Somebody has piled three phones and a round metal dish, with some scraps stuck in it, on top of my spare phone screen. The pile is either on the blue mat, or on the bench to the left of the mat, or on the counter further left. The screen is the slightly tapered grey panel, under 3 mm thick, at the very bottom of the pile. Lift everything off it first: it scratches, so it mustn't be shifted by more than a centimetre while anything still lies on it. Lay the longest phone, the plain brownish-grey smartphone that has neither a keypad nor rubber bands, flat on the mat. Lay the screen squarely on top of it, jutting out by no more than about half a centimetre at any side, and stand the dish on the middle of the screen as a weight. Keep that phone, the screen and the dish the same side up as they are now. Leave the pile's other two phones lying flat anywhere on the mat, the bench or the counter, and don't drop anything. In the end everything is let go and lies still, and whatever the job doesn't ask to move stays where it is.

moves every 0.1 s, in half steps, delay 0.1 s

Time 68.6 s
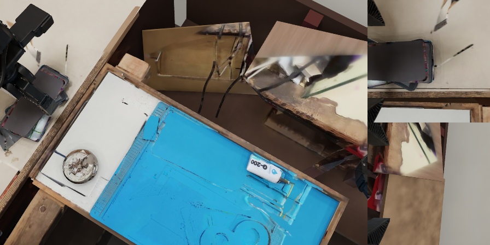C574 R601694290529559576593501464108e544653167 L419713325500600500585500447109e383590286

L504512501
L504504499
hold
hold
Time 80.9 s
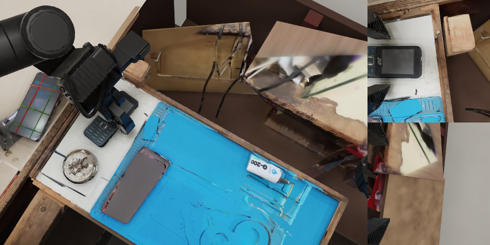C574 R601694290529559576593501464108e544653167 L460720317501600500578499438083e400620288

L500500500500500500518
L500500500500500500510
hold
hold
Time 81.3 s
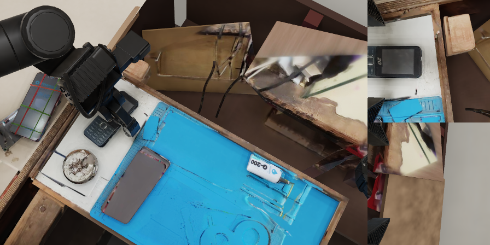C574 R601694290529559576593501464108e544653167 L460720317501600500578499438108e400620288

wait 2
L500486500
L500474500
L472466518502492499500
L442464532502486499500
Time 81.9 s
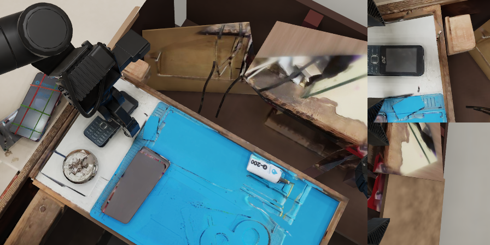C574 R601694290529559576593501464108e544653167 L460716317501600499579499439108e398618288

L408478545502480501500
L397492550501478502500
L392498551501478504500
L399498549501478502500
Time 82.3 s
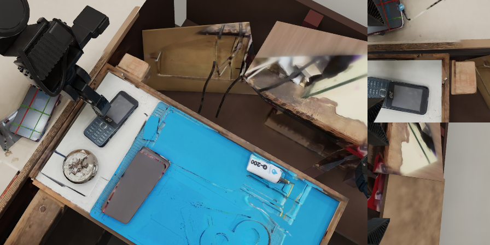C574 R601694290529559576593501464108e544653167 L443713325502600499587498450108e391608287

L412504542501482502500
L423510537502484501500
L450522523501488502500
L469532514501492502500
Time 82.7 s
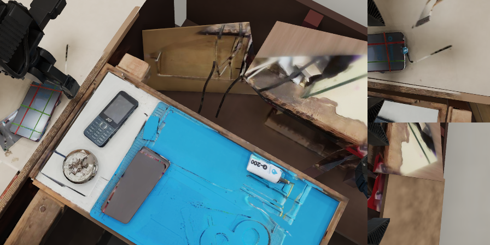C574 R601694290529559576593501464108e544653167 L426715333501600500592499462108e388602287

L493528504
L497518503
L500510500
hold
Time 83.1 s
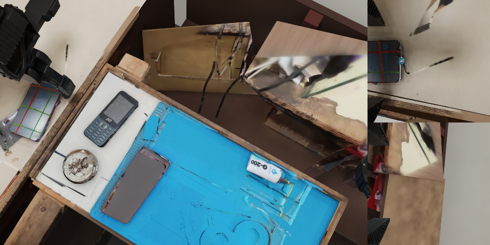C574 R601694290529559576593501464108e544653167 L424720334501600500593499464108e388605286

L499498504
L499498504
hold
hold
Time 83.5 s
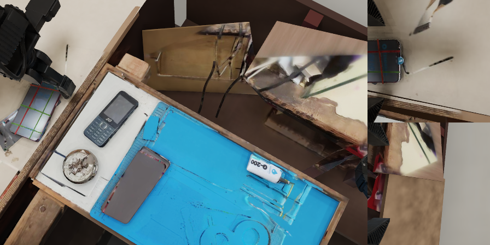C574 R601694290529559576593501464108e544653167 L424720334501600500593499464108e389605287

hold
hold
L500500500500498500460
L500500500500496500460
L498500501500496500460
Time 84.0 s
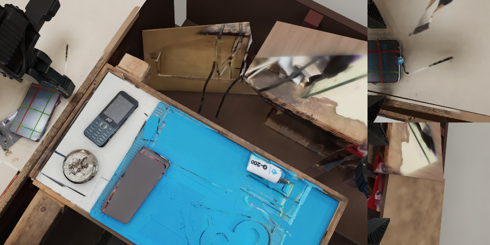C574 R601694290529559576593501464108e544653167 L424720334501600500594499465094e389605287

L498500499500498500460
L500500500500498500460
L500500500500498500460
L500500500500498500460
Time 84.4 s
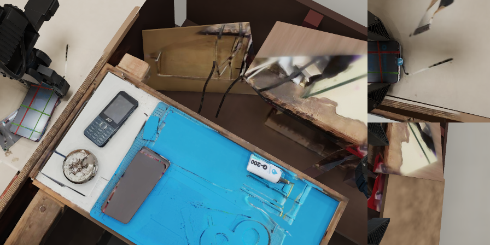C574 R601694290529559576593501464108e544653167 L424720334501600500594499466071e389605286

hold
hold
L500486500
L500474500
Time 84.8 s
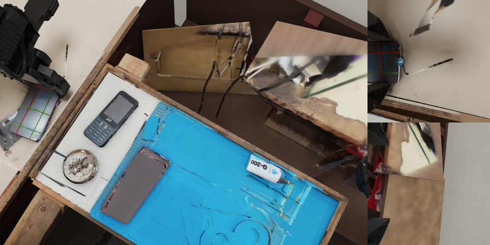C574 R601694290529559576593501464108e544653167 L424719334501600500594499466071e388605287

L481462524501512502490
L464458543500522500490
L447468574502528499490
L434486586502534501490
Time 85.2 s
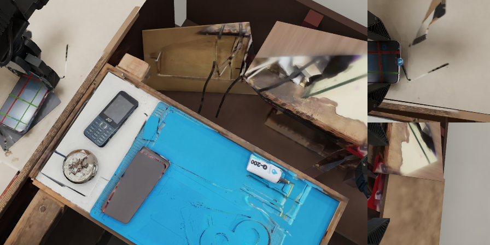C574 R601694290529559576593501464108e544653167 L418713339501600499590499456071e389602288

L449504573502528499490
L458514561500524500490
L479522530500514500490
L496524509
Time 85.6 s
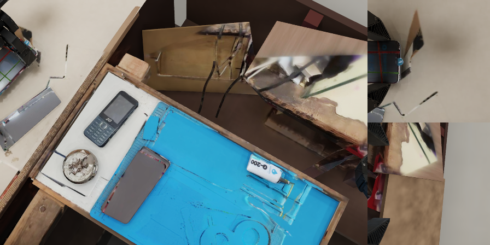C574 R601694290529559576593501464108e544653167 L408714353501600500579499439071e393604292

L500516500
L500504500
hold
hold
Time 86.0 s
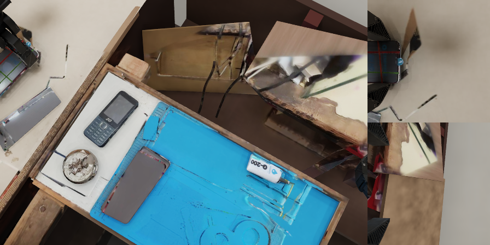C574 R601694290529559576593501464108e544653167 L408717353501600500579499438071e394606292

L501504502
L501510502
L501512502
L500508500
L500508500
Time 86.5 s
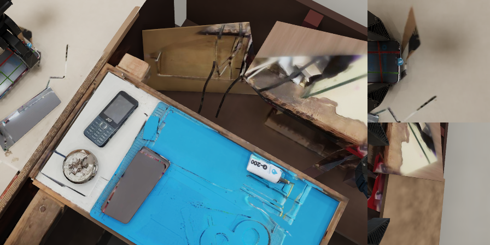C574 R601694290529559576593501464108e544653167 L408719353501600500579499438071e395607292

L500510500
L500510500
L500504500
L500500500
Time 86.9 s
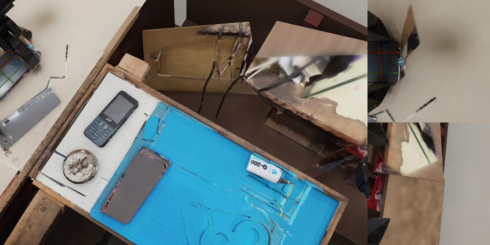C574 R601694290529559576593501464108e544653167 L408720353501600500579499438071e395607293

hold
hold
L500500500500500500538
L500500500500500500538
L500500500500500500534
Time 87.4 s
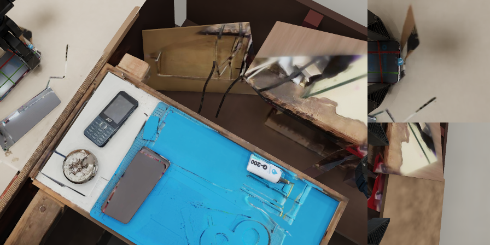C574 R601694290529559576593501464108e544653167 L408720353501600500579499438082e395607293

L500500500500500500517
L500500500500500500505
hold
hold
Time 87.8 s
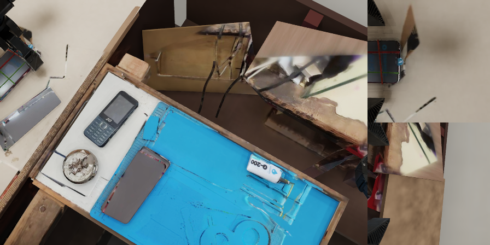C574 R601694290529559576593501464108e544653167 L408720353501600500579499438108e395607292

hold
L500488500
L500476500
L502466477500504500500
L508462450500508500500
L509476415501512502500
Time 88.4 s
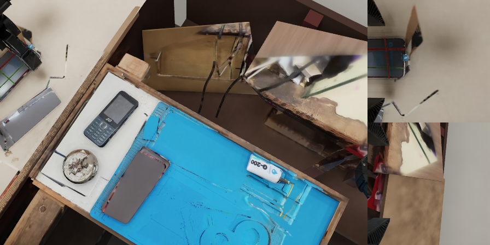C574 R601694290529559576593501464108e544653167 L409715350501600500578499437108e391602291

L513492393501516502500
L509504386496516501500
L507506393496514501500
L505510410497512503500
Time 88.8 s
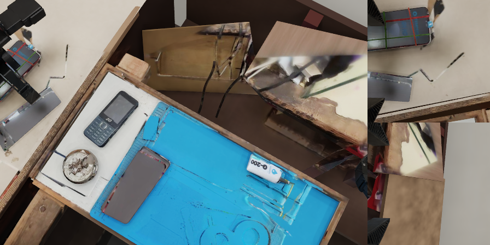C574 R601694290529559576593501464108e544653167 L412713331502600501572499430108e384589286

L506516420497510503500
L505526449498508501500
L500534469
L501530487
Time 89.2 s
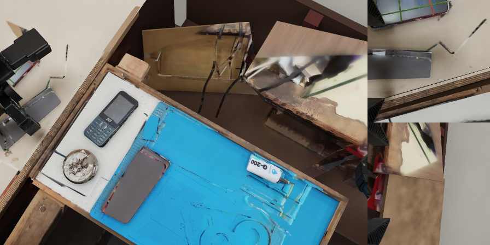C574 R601694290529559576593501464108e544653167 L413716318501600500567500426108e382584285

L498522494
L498510501
L498504499
hold
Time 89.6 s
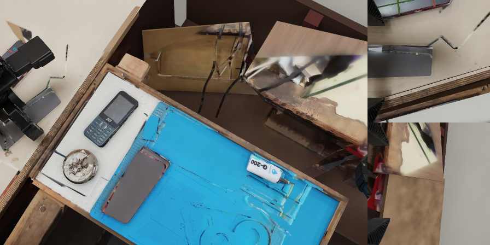C574 R601694290529559576593501464108e544653167 L414720317501600500567499426108e382587285

hold
L496502499500500500460
L491502498500498500460
L493500498500498500460
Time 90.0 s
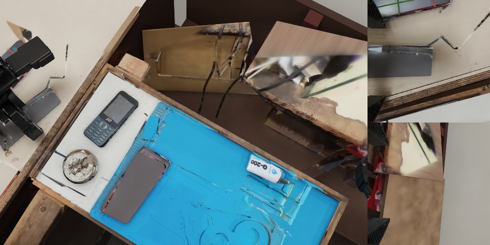C574 R601694290529559576593501464108e544653167 L413720317501600500567499426095e382587285

L498500499500500500460
L500500500500500500460
L500500500500500500460
L500498500500500500460
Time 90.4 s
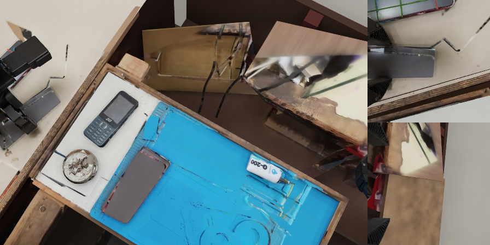C574 R601694290529559576593501464108e544653167 L412719317501600500567499426056e382586285

L500498500500500500460
L500498500500500500460
hold
hold
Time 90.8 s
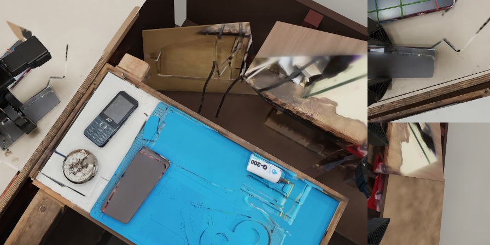C574 R601694290529559576593501464108e544653167 L412719317501600500567500426056e382585285

L502486499
L502474499
L517456493500498500490
L535442484502494499490
L566458468502492499490
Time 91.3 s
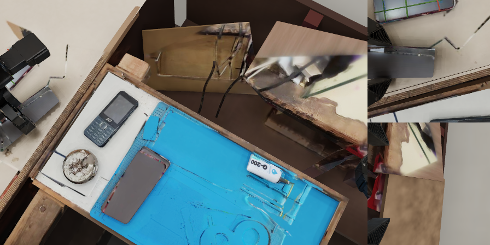C574 R601694290529559576593501464108e544653167 L414713315500600499569499428056e382582285

L589482452500490500490
L606496441499490496490
L603498444501490496490
L603498444499488498490
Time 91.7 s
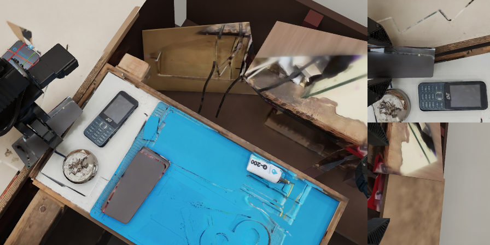C574 R601694290529559576593501464108e544653167 L431709305500600500575500434056e383584285

L603500444499488498490
L606500445501488496490
L603498442499488496490
L602500438497490497490
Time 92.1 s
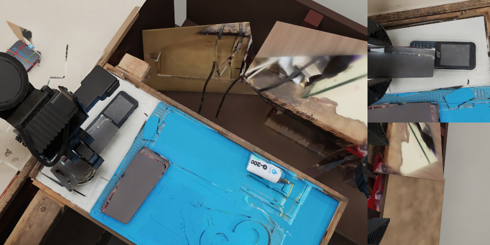C574 R601694290529559576593501464108e544653167 L451709294500600501581501441056e385599285

L600500440499490498490
L586506448499490498490
L573514456497492497490
L539522477
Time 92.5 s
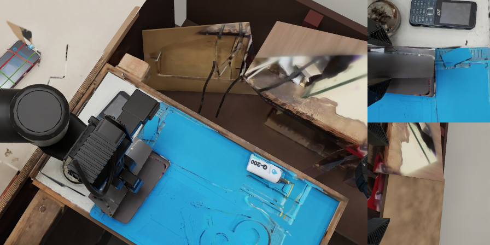C574 R601694290529559576593501464108e544653167 L469710283500600500585500447056e391615283

L515526494
L501516502
L502504499
hold
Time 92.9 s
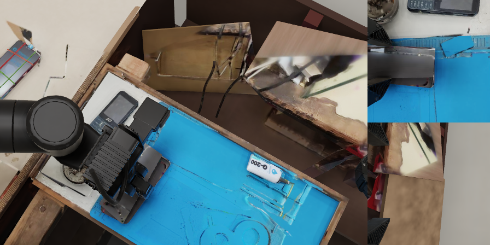C574 R601694290529559576593501464108e544653167 L472713281500600500586499448056e394621281

hold
L502506499
L502512499
L502514499
L499510498
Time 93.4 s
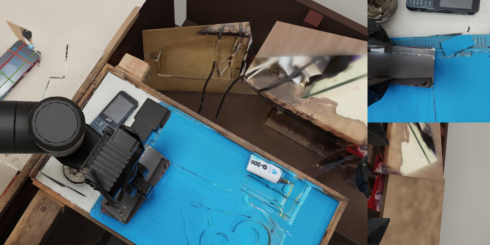C574 R601694290529559576593501464108e544653167 L473715281501600500586499448056e395621281

L499510498
L500512500
L502510499
L501506498
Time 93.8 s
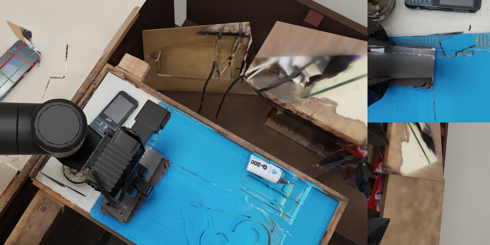C574 R601694290529559576593501464108e544653167 L473717281501600500586499448056e395622281

hold
hold
hold
hold
L500500500500500500540
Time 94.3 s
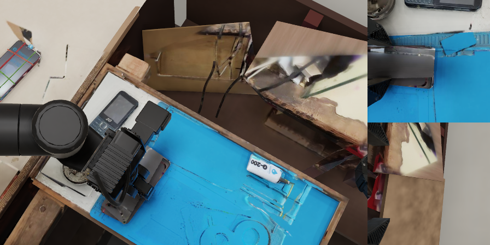C574 R601694290529559576593501464108e544653167 L473717281501600500586499448056e395623281

L500500500500500500540
L500500500500500500540
L500500500500500500530
L500500500500500500517
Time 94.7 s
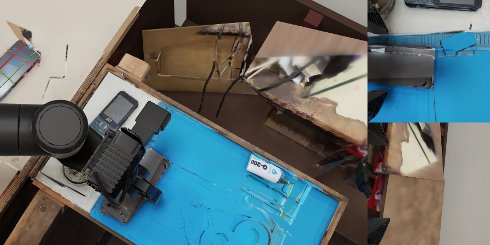C574 R601694290529559576593501464108e544653167 L473717281501600500586499448095e395623281

L500500500500500500508
hold
hold
hold
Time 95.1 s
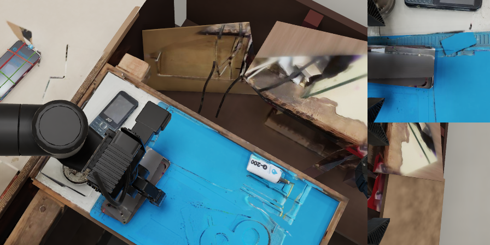C574 R601694290529559576593501464108e544653167 L473717281501600500586499448108e395622281

L498486501
L498470501
L465464516
L431466529
L401480541
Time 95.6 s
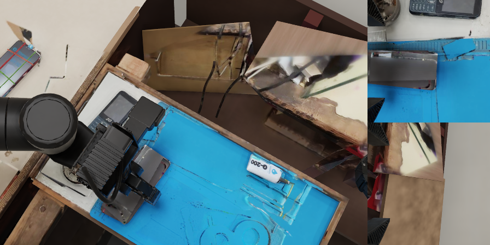C574 R601694290529559576593501464108e544653167 L468712282501600499586498448108e392616282

L394492538
L402510536
L419522530
L449536518
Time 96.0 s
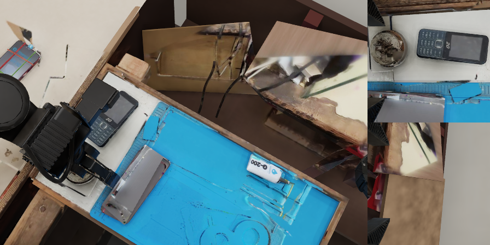C574 R601694290529559576593501464108e544653167 L450712289502600499585498448108e384598284

L473546507
L495538495
L497524497
L499510498
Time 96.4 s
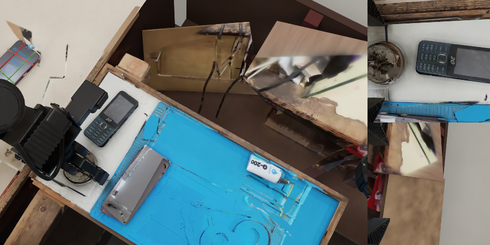C574 R601694290529559576593501464108e544653167 L445719291501600500586499448108e384599283

hold
hold
hold
L502500499500500500460
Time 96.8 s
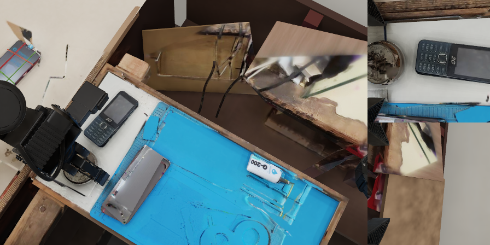C574 R601694290529559576593501464108e544653167 L445720291501600500586499448108e384600283

L504500499500500500460
L502500499500500500460
L500500500500500500460
L500500500502500499460
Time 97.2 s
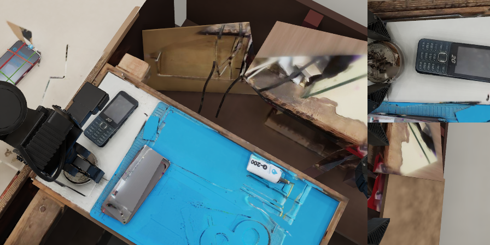C574 R601694290529559576593501464108e544653167 L445720291501600500586499448073e384600283

L500500500502500499460
L500500500500500500460
hold
hold
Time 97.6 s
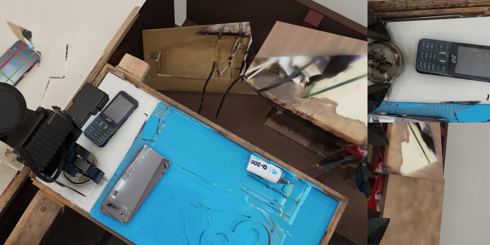C574 R601694290529559576593501464108e544653167 L445720291501600500586499448073e384600283

hold
L500488500
L500478500
L510456497
L522438496
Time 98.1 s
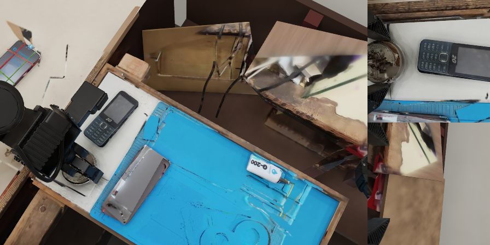C574 R601694290529559576593501464108e544653167 L445717290501600499586499449073e384599283

L559450489
L589470478
L609488467
L606496470
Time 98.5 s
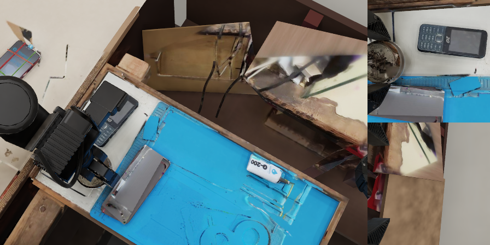C574 R601694290529559576593501464108e544653167 L457710286499600500586501449073e386604283

L585506476
L567514480
L535520491
L514520496
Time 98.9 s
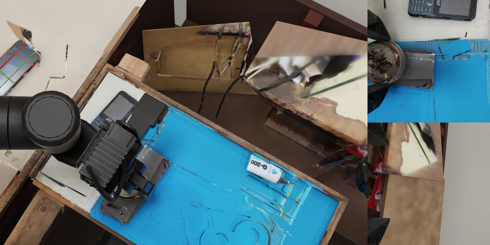C574 R601694290529559576593501464108e544653167 L473711282501600500586499448073e394620282

L501512502
hold
hold
hold
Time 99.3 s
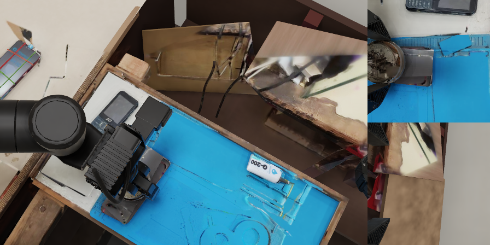C574 R601694290529559576593501464108e544653167 L473713282501600500586499448073e395622281

L502506501
L501510502
L500510500
L500508500
L499508498
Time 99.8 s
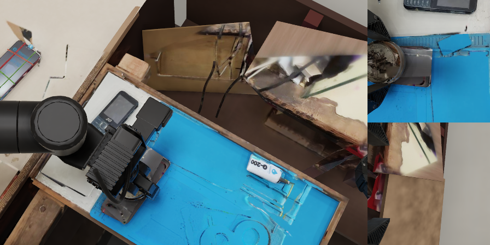C574 R601694290529559576593501464108e544653167 L473715282501600500586499448073e395623281

L500510500
L499510498
L499504498
Le500494508
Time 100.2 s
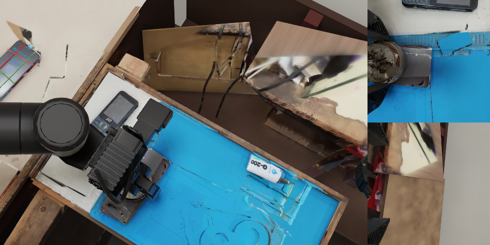C574 R601694290529559576593501464108e544653167 L474717282501600500586499448073e396623281

Le500494508
hold
hold
hold
